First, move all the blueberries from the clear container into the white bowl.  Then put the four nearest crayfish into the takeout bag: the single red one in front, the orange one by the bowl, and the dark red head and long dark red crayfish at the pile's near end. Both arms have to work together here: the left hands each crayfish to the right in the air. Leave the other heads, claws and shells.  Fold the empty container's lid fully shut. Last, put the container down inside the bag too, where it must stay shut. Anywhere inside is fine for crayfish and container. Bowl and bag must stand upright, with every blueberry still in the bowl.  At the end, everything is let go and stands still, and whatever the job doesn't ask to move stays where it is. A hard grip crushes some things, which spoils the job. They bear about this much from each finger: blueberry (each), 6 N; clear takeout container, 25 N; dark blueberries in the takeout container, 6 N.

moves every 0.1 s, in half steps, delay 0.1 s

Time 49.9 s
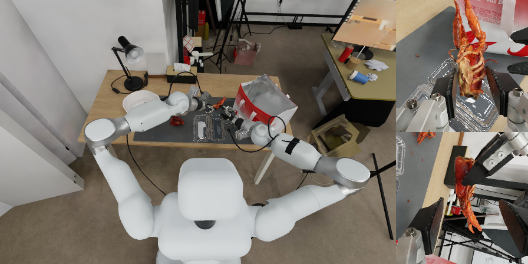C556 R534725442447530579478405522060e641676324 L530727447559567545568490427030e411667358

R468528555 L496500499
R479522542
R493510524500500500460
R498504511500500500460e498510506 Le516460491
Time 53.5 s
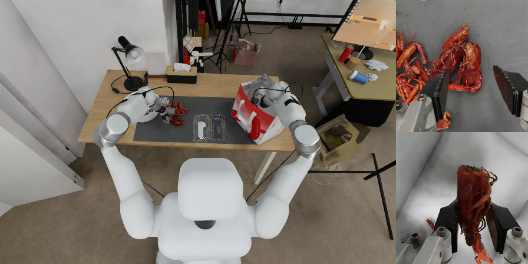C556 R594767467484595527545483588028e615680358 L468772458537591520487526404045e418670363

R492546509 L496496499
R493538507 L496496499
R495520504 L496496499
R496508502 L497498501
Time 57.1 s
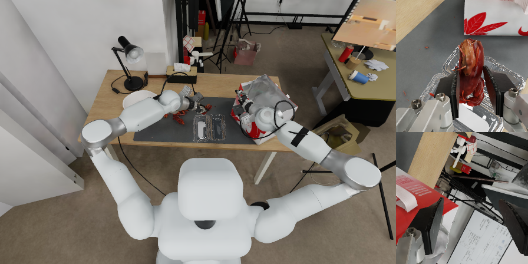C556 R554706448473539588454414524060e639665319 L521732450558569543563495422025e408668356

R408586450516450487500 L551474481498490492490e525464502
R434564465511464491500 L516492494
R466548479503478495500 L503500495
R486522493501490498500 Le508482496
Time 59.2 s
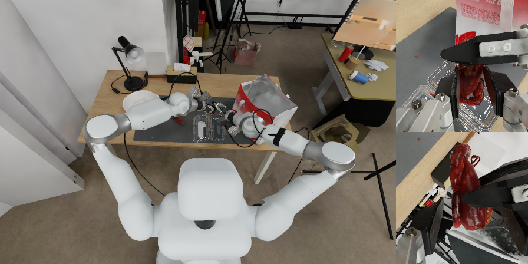C556 R527727452447532579443418496054e632670336 L530727446559567546568491427024e415658356

R501498503500500500460 Le513476495
R499498502500500500465 Le512478496
R499498502500500500465 L499496502500500500527
R500498500500500500465 L498496499500500500527
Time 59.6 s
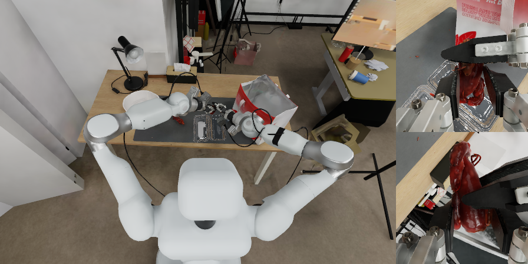C556 R527727453447532579443418495036e632671337 L530727447559567546568490427024e416656355

L500498500500500500523
L498500499498500499507e508486496
L493494493e502480489
L487488491
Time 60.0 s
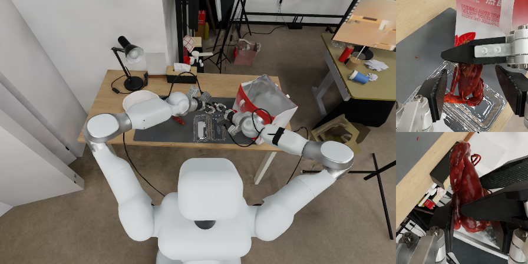C556 R527727453448532579443418495036e632671337 L529726447559567545568490427050e415655354

R513490502496502502490 L474472478
R525480502495504504490 L462462467
R558454507487508508490 L454460471500496500500
R580440506479512513490 L454472476500490500500e474468453
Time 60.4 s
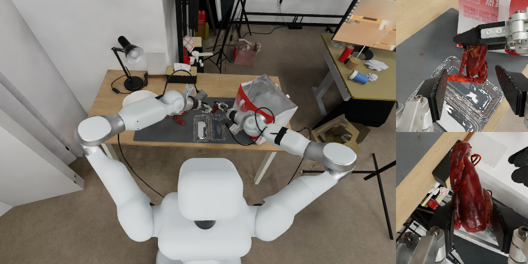C556 R531725453448535578445417500036e634671334 L523720443558567546568490428050e411652349

R606418514477518516490 L451500494497480501513e485474466
R615416512473518518490e530514448 L449520507496472499513
R623412518472522517490e522516460 L450552524496462499509
R625416522471526519490 L451572537496454499500
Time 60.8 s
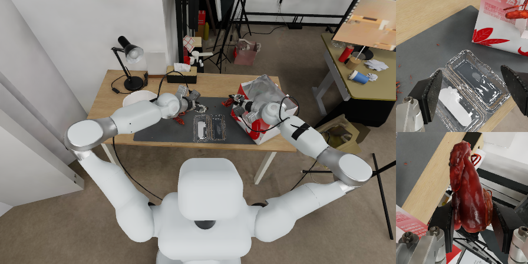C556 R552712453453546575456414525036e639671324 L513720444550567555580489441061e408649344

R625424522467528521490 L454590532492452502500
R633434524464532521490 L454590532493452503500
R627452530461538522490 L455588530496452502500e530538549
R620472533459542521490e477486538 L455590528496450502500e531552555
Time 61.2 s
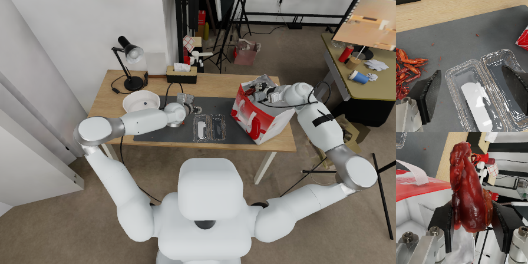C556 R576700456460560570477420556036e639669322 L502735453526568568596489474062e412652351

R602508530458542515490e473490547 L458588523494450501500
R584536530459542514490 L460584524496450502500
R574576519461532498490 L456582526499450504500e549568557
R577602511460524485490 L456582523499450504500e547584556
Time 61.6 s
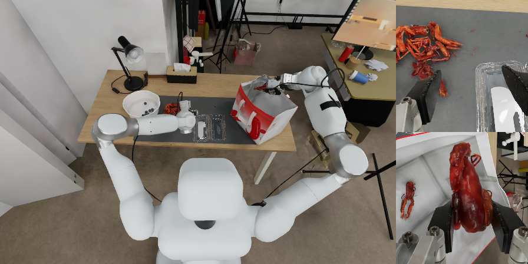C556 R593701461470574560502437578036e634666330 L493749458502570571599490507062e420660360

R571624502460514473490 L459586518499450502500
R563630499464506468490 L461582519499450504500
R554636491467496463490 L463568516499456504500e556576535
R552636487469492460490 L464556514501462506500e544576525
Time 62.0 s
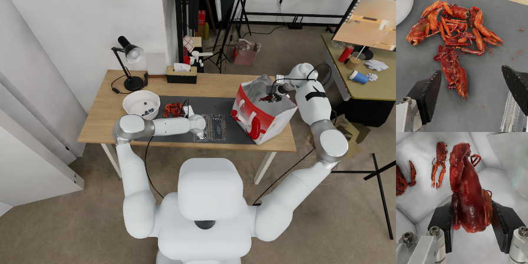C556 R608728461492593537500463593036e623665345 L482767463471569566589494546062e432677371

R544636484472490459490 L477542509500474500500
R538634482472486459490 L491526506500486500500
R530608484478486468490 L492510504502492501500
R523584487483490474490 L499504502
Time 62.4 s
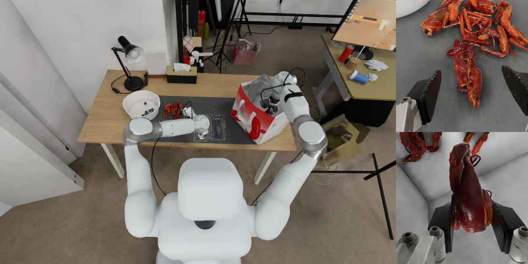C556 R617754458517597519484484597036e614669356 L478774464460569560580495560062e438686374

R521562495491494482490
R511554498493494488490
R514546500496496495490
R515546503
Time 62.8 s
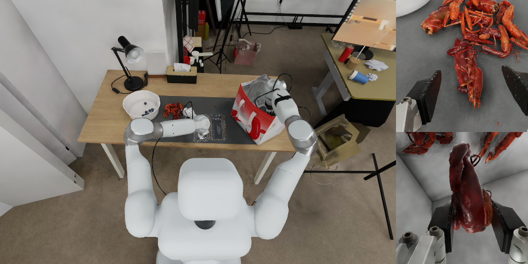C556 R620766457527595514478492597036e609674361 L478774464459569560580495560062e439687374

R515540503
R512534503 Le496508499
R505520503 Le496508499
R502508501
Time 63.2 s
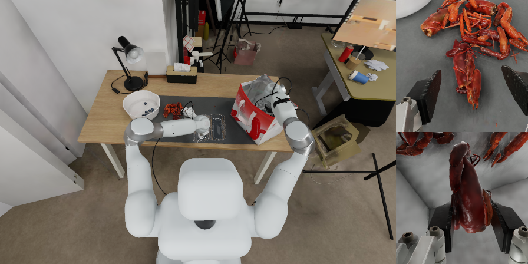C556 R622774458527595513478493597036e609678362 L478774465459568561580495560062e439687374

hold
hold
hold
hold
hold
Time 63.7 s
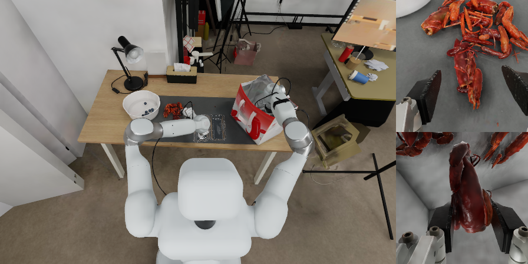C556 R622774458527595513478493597036e609678362 L478774465459568560580495560062e439688374

hold
R500500500500500500525 L499514502
R500498500500500500525 L497528505500502500500
R500498500500500500522 L492542512
R500498500500500500507 L486546517
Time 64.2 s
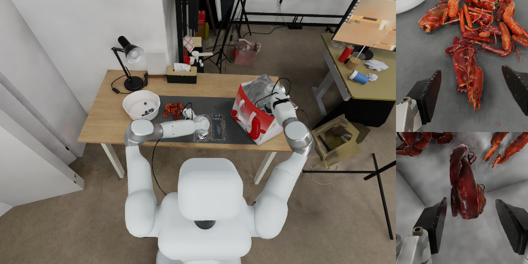C556 R622774458527595513478493597056e609678362 L477778465460568561580494559062e439690374

R495482497 L485536519
R491464496 L488526518
R481434497506504506500 L494514513500502500460
R475414498508508513500 L499508504499502502460e496514499
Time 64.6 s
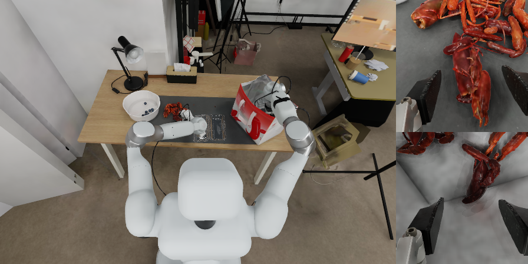C556 R622771457527595513477493597059e609677362 L475784469460568561580495559062e439694375

R465392505517512528500e535446456 L502502501500502500460
R459382514526518540500e550452444 L501502498499500497465
R463366511533520541500 L503486495500500500465
R450360510536518546500 L511472491500502500465
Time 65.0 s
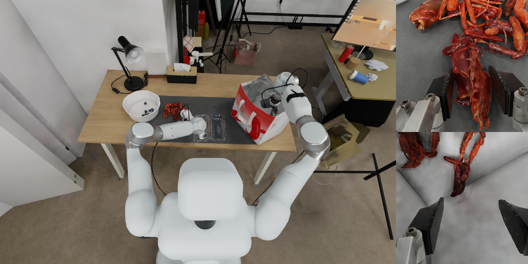C556 R614747459508596525492475597059e617667351 L474784469460568561581495559036e437695374

R436356505539514546500 L522442486501510498490
R434358501541510542500 L531420480499518497490
R417366490548500537500 L549414480501534496490
R411372481552494530500e572552404 L564418483502548494490
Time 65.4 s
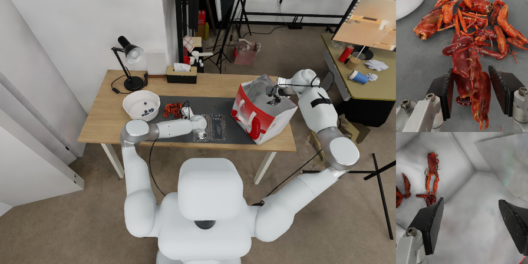C556 R603718461484583553514449585059e632666333 L479773466467569564586495551036e432687372

R398398462555482515500e565568407 L571422478502558494490
R390418452560474504500 L577418475504564493490
R376464441559470494500 L582418471504566493490e421480456
R368494438558468489500 L582418468503566495490e431488459
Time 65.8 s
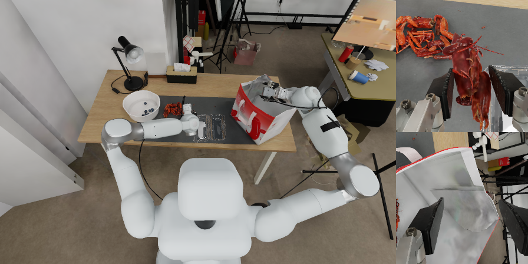C556 R585698456470552580511419557059e644677315 L494758462499569572599491510036e419678366

R363540439549470492500 L586418466502564497490
R370568446542474495500 L586416466502564497490
R377594453534476496500 L586416466504564498490
R384602458528478497500 L579416469504560501490e490480486
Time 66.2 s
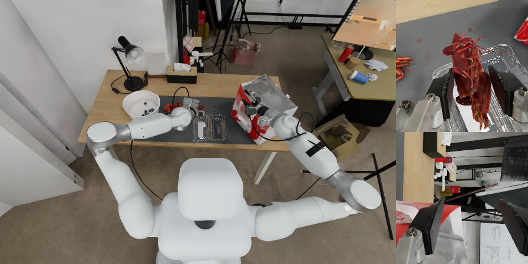C556 R561703446456521587498403523059e648687308 L513743454535568564592488461036e409674359

R397606467523482498500e491526545 L568424474504552501490e503478495
R406604471517484500500e485532558 L562432479503544499490
R436578481511490502500 L541456486503530499490
R460554488504494501500 L525470495503518499490
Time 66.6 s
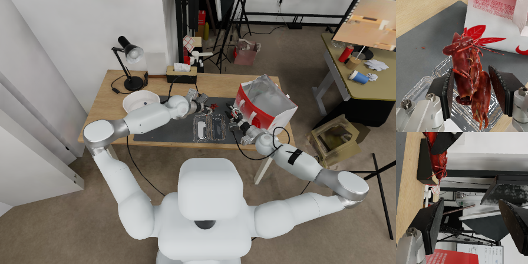C556 R541721440446506584495400505059e646691315 L527730447556568548571489431036e410669358

R487526498 L510486499502508501490e514468497
R498510499 L503490502e512470496
L496498502
hold
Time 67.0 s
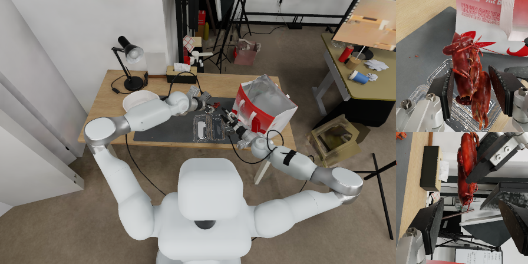C556 R537726439444505583495400503059e645692319 L529727447559567545567490427036e412665357

hold
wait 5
R490502515
R480504530
R465504551 Le511472495
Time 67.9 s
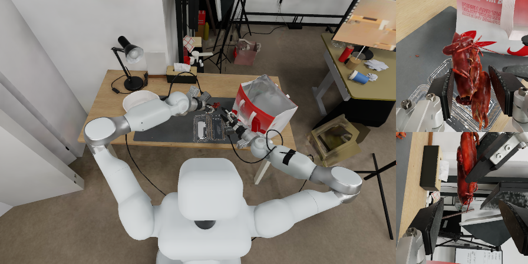C556 R536726441444505583495400503059e644692322 L529727447559567545567490427036e412665357

R457506567 Le514464493
R463506559
R476506546
R489502527502500501460e488512521
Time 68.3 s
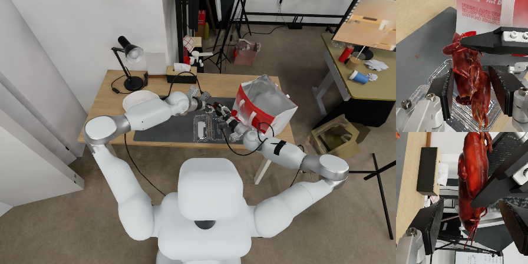C556 R528728452444505583495400503059e638692334 L529727447559567545567490427036e413661356

R497498512502500501460e496512507 Le517464492
R499502504500500500460 Le517464492
R499500502500500500470 L496498502
R501500503500500500476 L497500501498498499515
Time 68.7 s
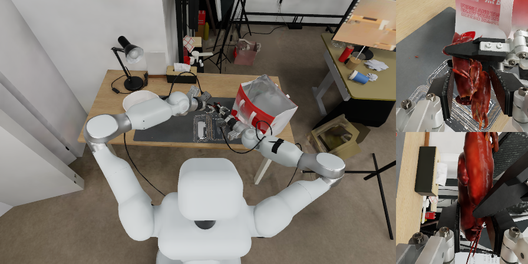C556 R527728454444504583496400502025e637693336 L530727446559567545567490426036e415658356

R501500503500500500476 L497500501498498499515
R502500501500500500476 L497498501500500500513
L500498500500500500505e508484496
L494490494e501478488
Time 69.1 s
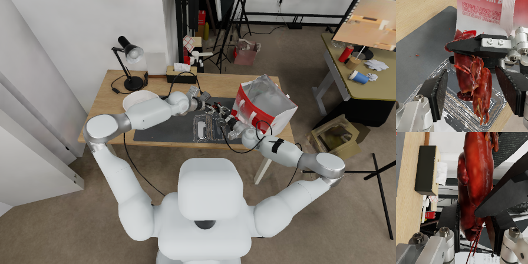C556 R527728454444505583495400502025e637693336 L529727447559567545568490427049e414657355

L486482488
R509488501496502502490 L468462476
R521476502491506503490 L453450466502502501500
R548442508482514509490 L452458468509506504500e465464448
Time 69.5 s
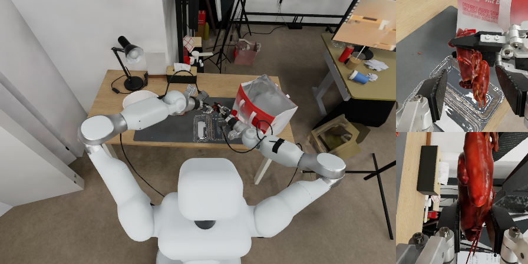C556 R529727454445507583496400505025e637693335 L524722443558568545568490427050e412653351

R570420511476522515490 L457478474513510509500e476466453
R591398515472528517490 L461516486520516516491
R598398515465530520490 L467536499527520521491
R608400522462532520490 L473564504531524526493
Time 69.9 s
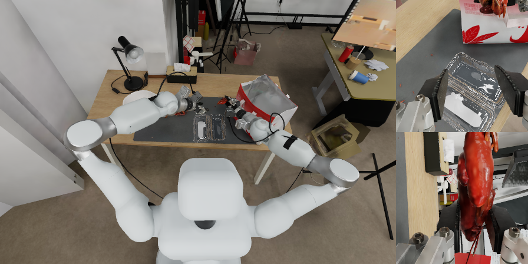C556 R544714457458521588510404528025e641688327 L516719440557566549561507421045e406650344

R617410526461534522490e502484489 L477574509535528526500
R627436533459538525490e498488503 L476584508533530527500
R628462536456538526490 L473584508533530527500
R617510538457534521490 L472582510533530527509
